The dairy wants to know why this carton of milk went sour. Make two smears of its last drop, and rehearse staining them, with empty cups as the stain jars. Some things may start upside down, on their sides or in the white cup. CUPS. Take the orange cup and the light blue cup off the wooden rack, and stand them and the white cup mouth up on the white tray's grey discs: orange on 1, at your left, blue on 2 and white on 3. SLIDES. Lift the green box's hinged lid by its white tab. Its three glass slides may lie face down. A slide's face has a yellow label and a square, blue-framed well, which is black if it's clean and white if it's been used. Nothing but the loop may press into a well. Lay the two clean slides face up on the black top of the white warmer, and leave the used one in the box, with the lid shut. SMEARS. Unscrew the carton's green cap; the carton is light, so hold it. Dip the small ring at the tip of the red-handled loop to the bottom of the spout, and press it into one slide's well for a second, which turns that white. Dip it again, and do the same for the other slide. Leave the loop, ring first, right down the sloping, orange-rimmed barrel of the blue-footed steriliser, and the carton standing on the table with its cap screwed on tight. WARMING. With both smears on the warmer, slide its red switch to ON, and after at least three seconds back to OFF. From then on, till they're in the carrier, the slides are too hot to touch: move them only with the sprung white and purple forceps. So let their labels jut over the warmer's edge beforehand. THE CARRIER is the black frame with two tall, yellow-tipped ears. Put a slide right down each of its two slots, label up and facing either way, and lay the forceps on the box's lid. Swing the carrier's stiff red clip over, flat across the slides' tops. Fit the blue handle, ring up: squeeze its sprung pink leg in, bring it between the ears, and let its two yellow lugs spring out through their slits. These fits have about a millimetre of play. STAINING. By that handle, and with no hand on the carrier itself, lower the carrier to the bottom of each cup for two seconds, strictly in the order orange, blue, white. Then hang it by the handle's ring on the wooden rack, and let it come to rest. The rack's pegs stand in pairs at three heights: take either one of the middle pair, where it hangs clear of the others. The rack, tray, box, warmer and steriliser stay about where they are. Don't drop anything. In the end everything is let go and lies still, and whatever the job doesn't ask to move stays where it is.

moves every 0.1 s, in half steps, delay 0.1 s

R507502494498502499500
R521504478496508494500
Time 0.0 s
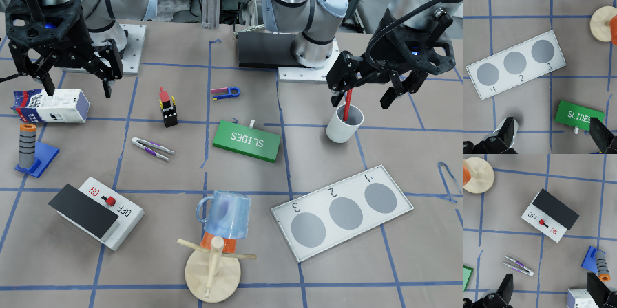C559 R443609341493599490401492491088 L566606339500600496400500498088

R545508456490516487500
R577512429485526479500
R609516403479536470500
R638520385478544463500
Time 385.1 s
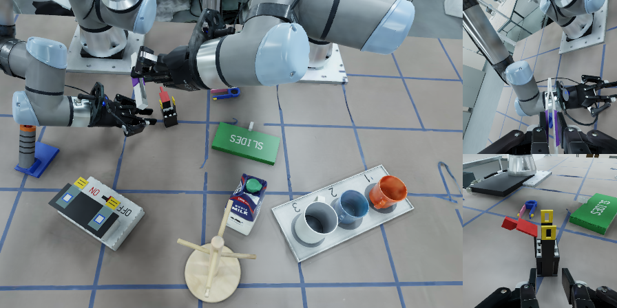C559 R458683388579551535540500408035 L464611358424554536563575523016

R503500503
hold
hold
hold
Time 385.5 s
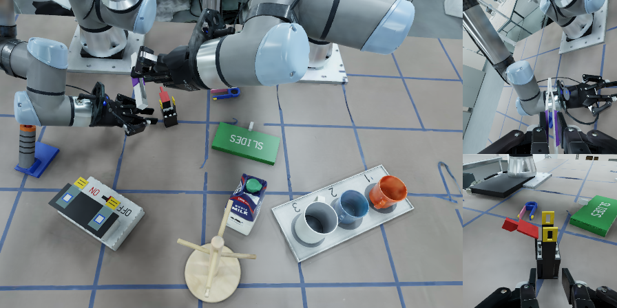C559 R459683389579550535540500408035 L464611358424554536563575523016

hold
hold
R498500499500500500528
R498500499500500500528
R507504503500500500528
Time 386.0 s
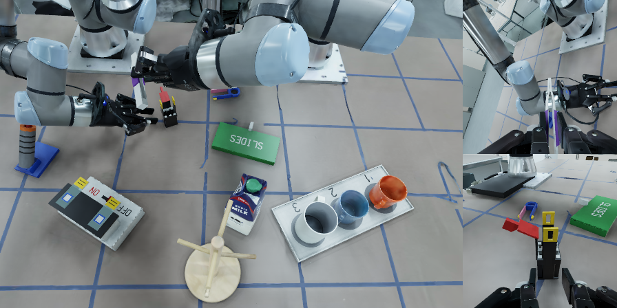C559 R459683389579550535540500408035 L464611359424554536563574523016

R515508506500500500528
R523512507500500500516
R524512510
R524514510
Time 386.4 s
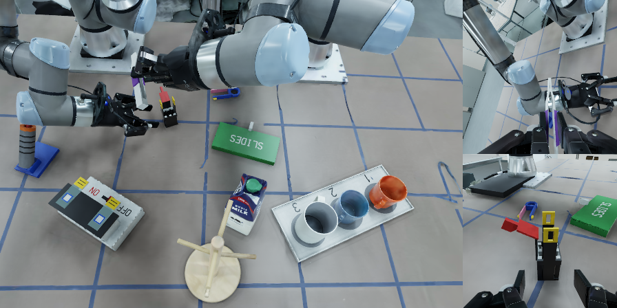C559 R460684389579550535540500408063 L464611359424554536563574523016

R524514510
R524514510
R522512509
R520512508
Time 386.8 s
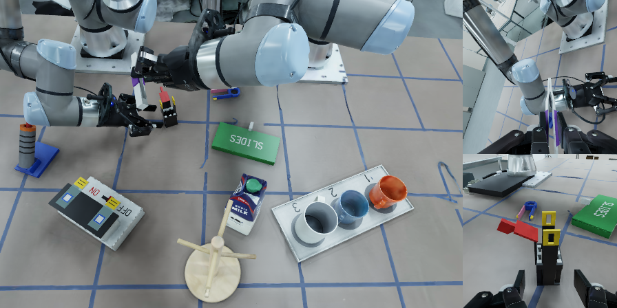C559 R463685390579550535540500408063 L464611359424553536563574523016

R520510508
R519510507
R517510507
R515508506
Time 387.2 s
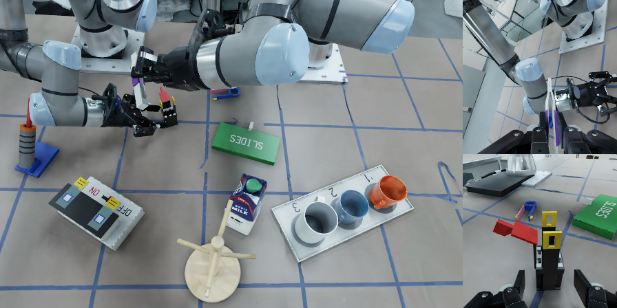C559 R465686391579550535540500408063 L464611359424553536563574523016

R513508505
R511506504
R509506504
R509504504
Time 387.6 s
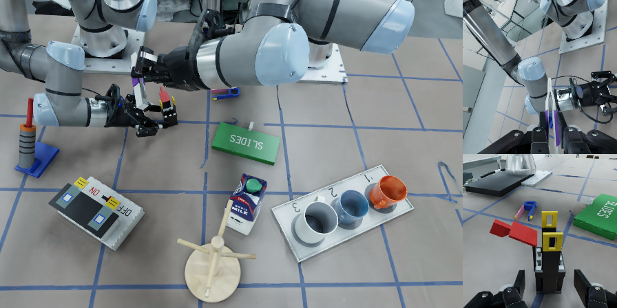C559 R466687391579550535540500408063 L464611359424553536563574523016

R509504506
R509504506
R509504506
R509504504
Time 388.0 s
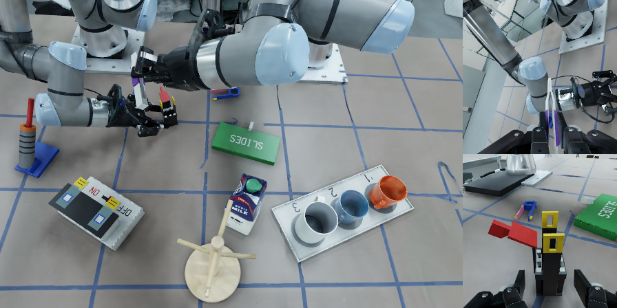C559 R467688392579550535540500408063 L464611359424553536563574523016

R509504504
R509506504
R507506503
R507506503
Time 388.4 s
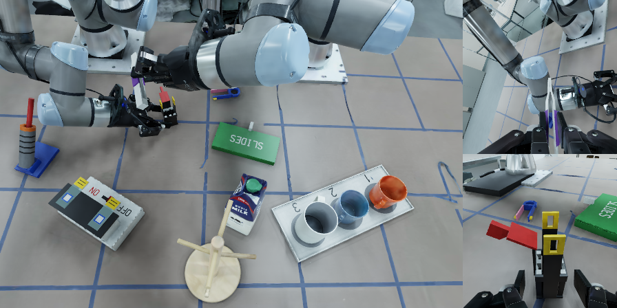C559 R468688392579550535540500408063 L464611359424553536563574523016

R507504503
R509504504
R507504503
R506502502
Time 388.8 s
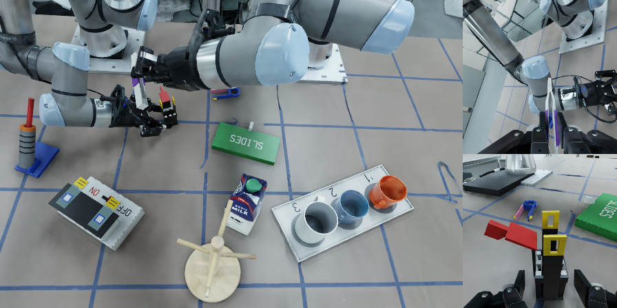C559 R469689393579550535540500408063 L464611359424553536563574523016

R504502501
hold
hold
R502500501500500500460
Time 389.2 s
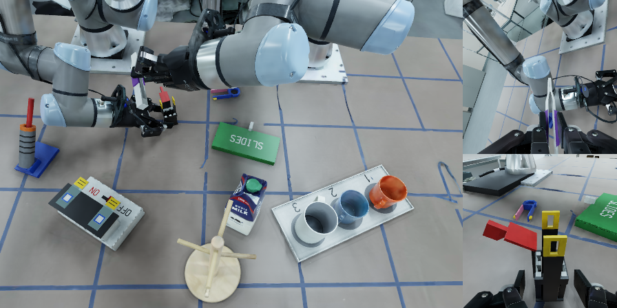C559 R469689393579550535540500408063 L464611359424553536563574523016

R502500501500500500460
R502500501500500500460
hold
R500500500500500500460
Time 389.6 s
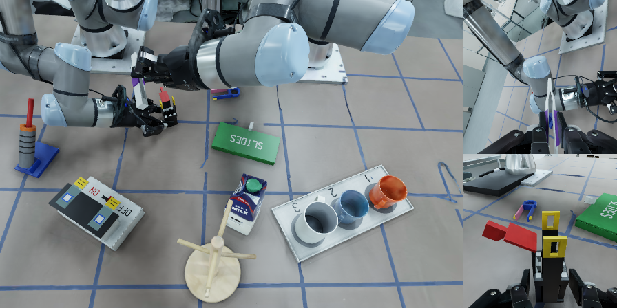C559 R469689393579550535540500408043 L464611359424553536563574523016

R500500500499500502465
R498500499499500502465
R498500499500500500465
hold
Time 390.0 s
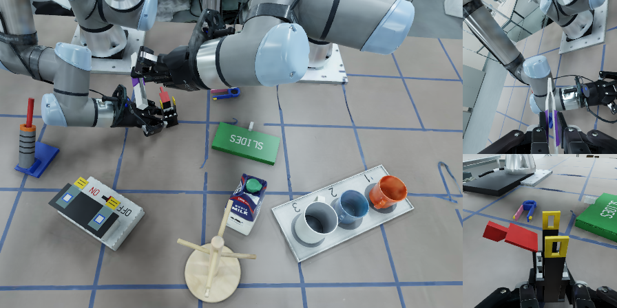C559 R469689393579550535540500408036 L464611359424553536563574523016

hold
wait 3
R504490501500508500490
R509480506500516500490
R513480510500526500490
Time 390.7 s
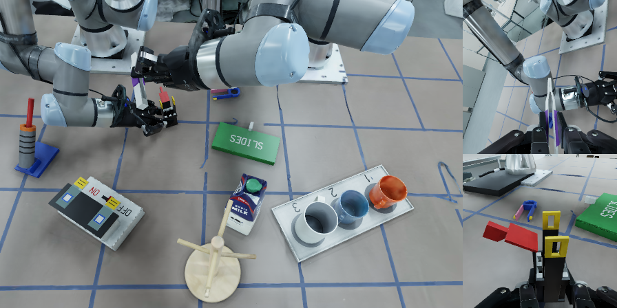C559 R469689393580550534539500408036 L464611359424553536563574523016

R515482510500534500490
R516488513500536500490
R515494510500532500490
R515496510500530500490
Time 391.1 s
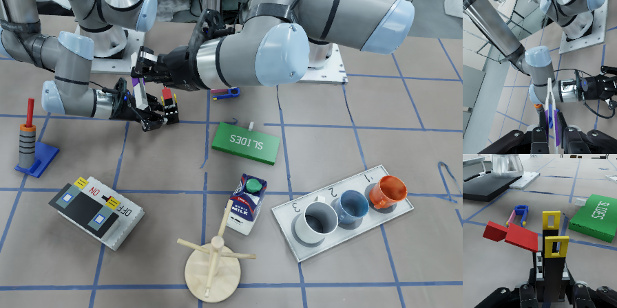C559 R471687394583550524528500404036 L464611359424553536563574523016

R513498510500528500490
R513498510500526500490
R512498509500526500490
R512498509500524500490
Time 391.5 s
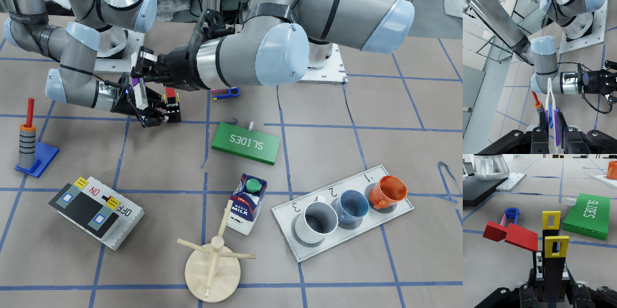C559 R472687395585550514517500401036 L464611359424553536563574523016

R510498506500520500490
R507500505500516500490
R505502504500512500490
R505504504500510500490
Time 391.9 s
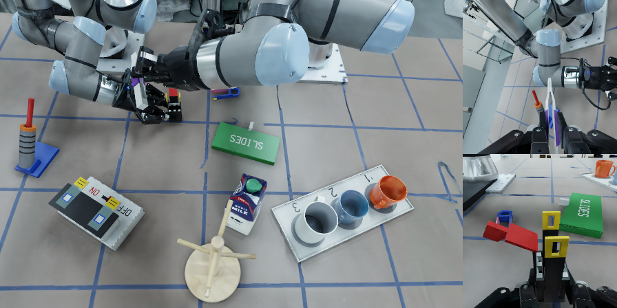C559 R473687396586550506507500400036 L464611359424553536563574523016

R505506504500508500490
R505506504501506498490
R505506504501506498490
R503506503
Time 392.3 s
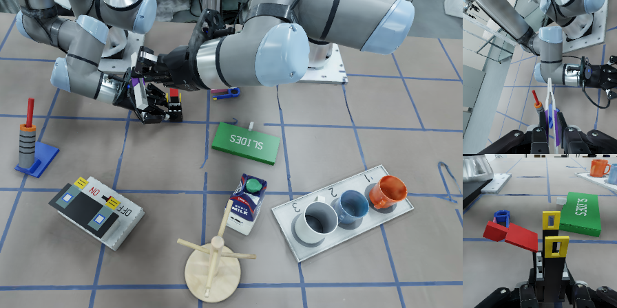C559 R474687396586550504505500400036 L464611359424553536563574523016

R504508501500506500490
R504508501500506500490
R504508501500506500490
R503506503500506500490
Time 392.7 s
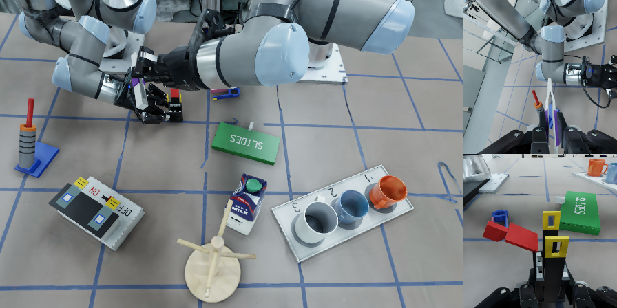C559 R474688396587550502502500400036 L464611359424553536563574523016

R503504503
R503502503
hold
hold
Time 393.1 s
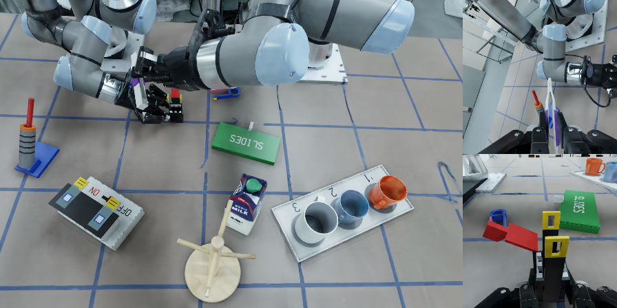C559 R474689396587550500501499400036 L464611359424553536563574523016

hold
hold
hold
hold
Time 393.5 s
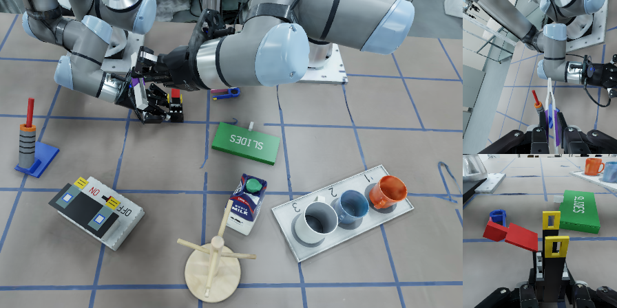C559 R474689397587550500500500400036 L464611359424553536563574523016

hold
L497500503504500501490
L487498512514496503490
L473496526530490505490
L454492540553482508490
L436490552575476510490
L423484560599468511490
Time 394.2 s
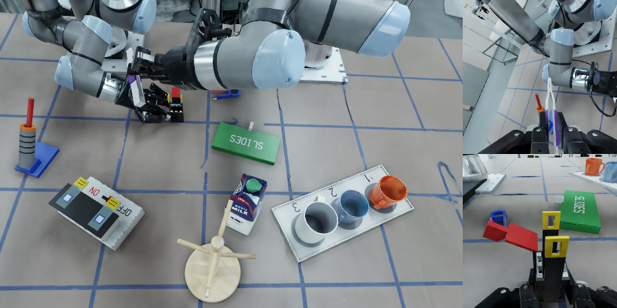C559 R474689397587550500500500400036 L461610361421548539560573533016

L411480557619462510490
L405480549636458509490
L402482535652454506490
L404490514666452503490
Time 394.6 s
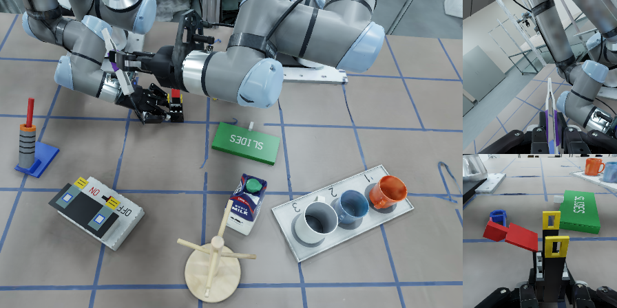C559 R474689397587550500500500400036 L451608368413525543549551570016

L410504493676450501490
L417524470681450498490
L429548451684448497490
L441574436682448497490
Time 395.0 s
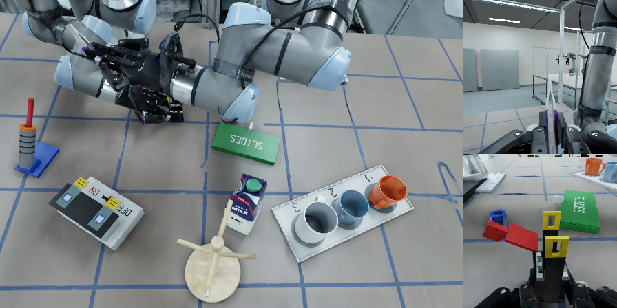C559 R474689397587550500500500400036 L438608368404493528529481594016

L456602427676446496490
L472624424667446497490
L488642427656448497490
L500652435641450498490
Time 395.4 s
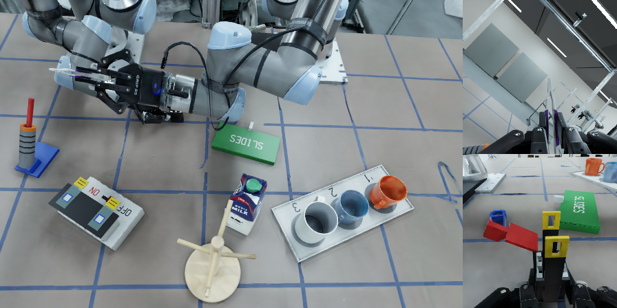C559 R474689397587550500500500400036 L433617360401484501512427567016

L511650446624452497490
L519640458604458498490
L521620469583464496490
L519590479561474498490
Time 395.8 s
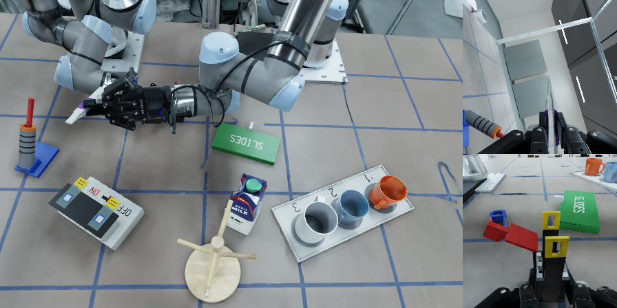C559 R474689397587550500500500400036 L434636353404493473502401517016

L513560488539482498490
L509536495522490498490
L505520498511494500490
L502512501504498500490
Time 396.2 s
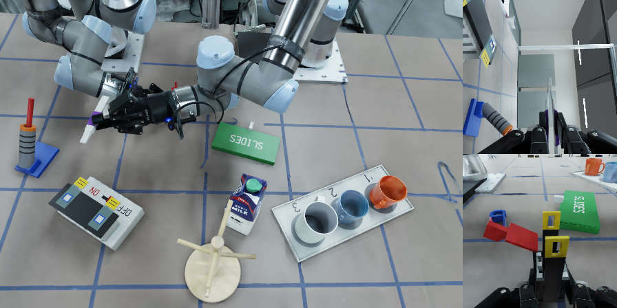C559 R474689397587550500500500400036 L435642351406499465501400502016

L502508501
L499506502
hold
hold
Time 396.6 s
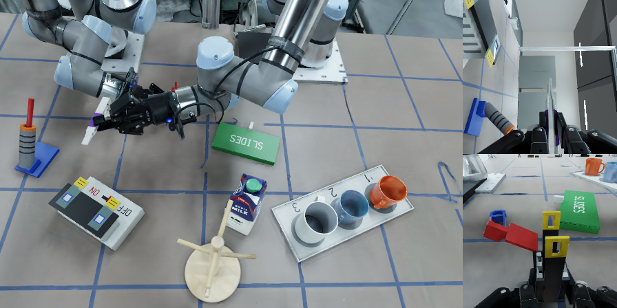C559 R474689397587550500500500400036 L436643351406499465501400501016

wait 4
L497528490
L489596474
L483662461501502498490
L482680458
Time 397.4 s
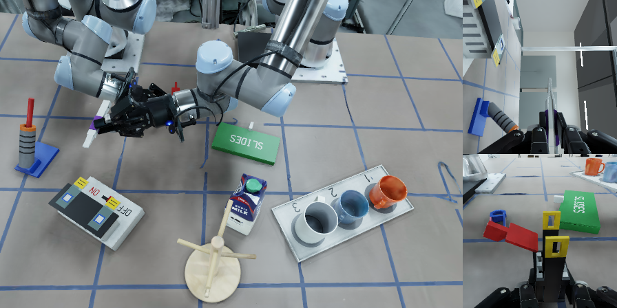C559 R474689397587550500500500400036 L435648350406499465501400500016

L487646467
L493598480
L496552488
L498524493
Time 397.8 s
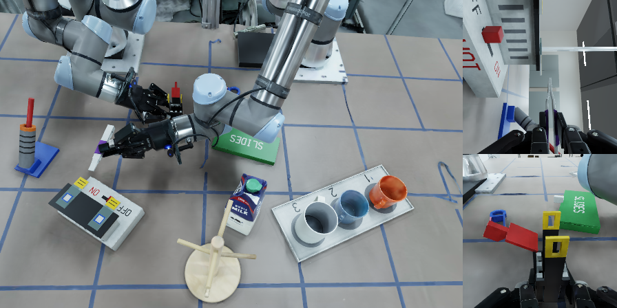C559 R474689397587550500500500400036 L433667346406500466500400500016

L500510496
L500504496
hold
hold
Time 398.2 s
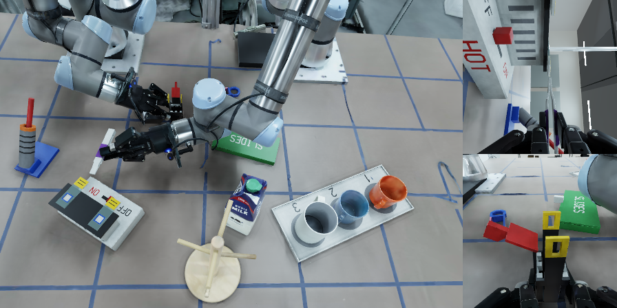C559 R474689397587550500500500400036 L433669346406500466500400500016

hold
hold
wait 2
L502498501502500501514
L501498503502500501509
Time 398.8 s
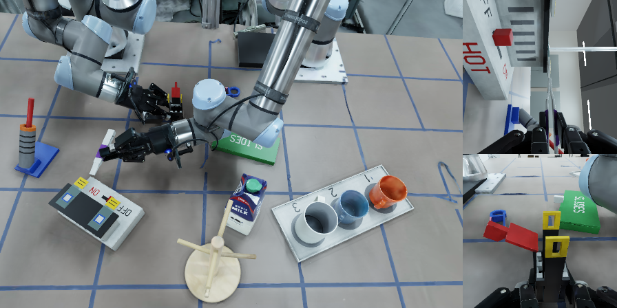C559 R474689397587550500500500400036 L433669346406500466500400500016

L498498495500500500509
L493498491500500500509
L491498486500500500507
L488498482
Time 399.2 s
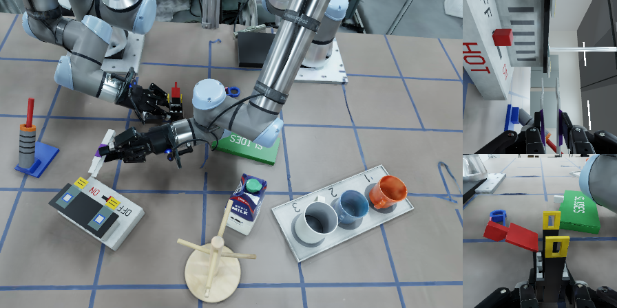C559 R474689397587550500500500400036 L433668345406500466500400500026

L490502483
L490504483
L491504486
L492504488
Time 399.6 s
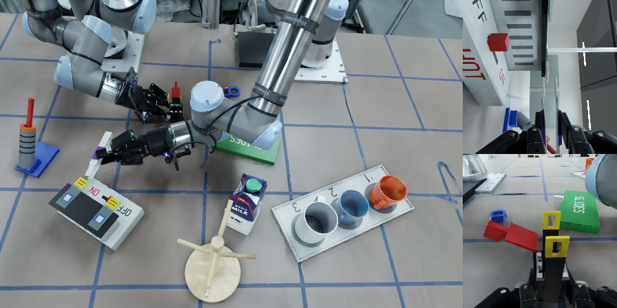C559 R474689397587550500500500400036 L432668343406500466500400500025

L492504488
L491504490
L493504491
L493504491
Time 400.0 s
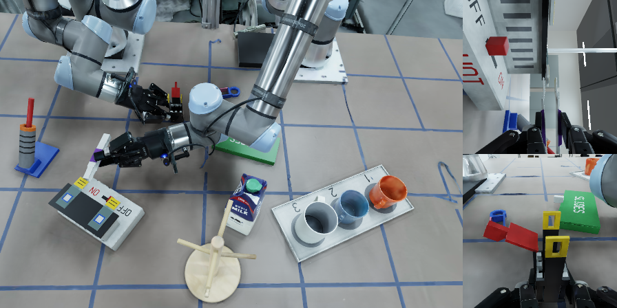C559 R474689397587550500500500400036 L431668342406500466500400500025

L493504491
L494504493
L494504493
L494504493
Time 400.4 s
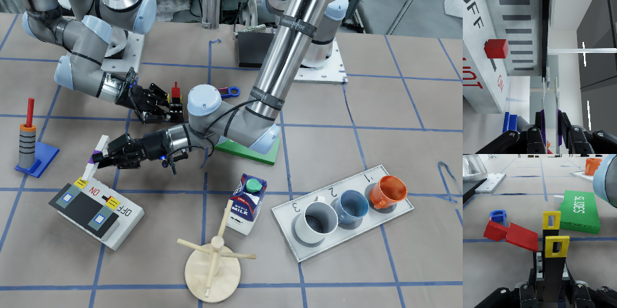C559 R474689397587550500500500400036 L430668340406500466500400500025

L494504493
L494504493
L494504493
L494504493
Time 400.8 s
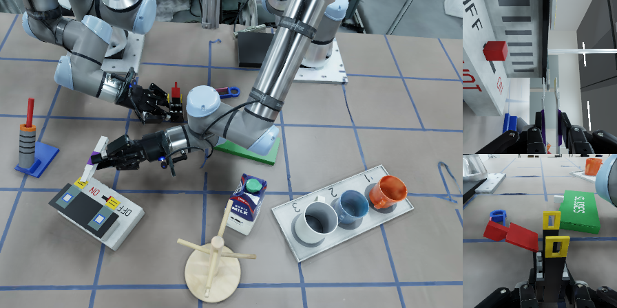C559 R474689397587550500500500400036 L430668340406500466500400500025

L494502493
L494502493
L495502496
L497504497
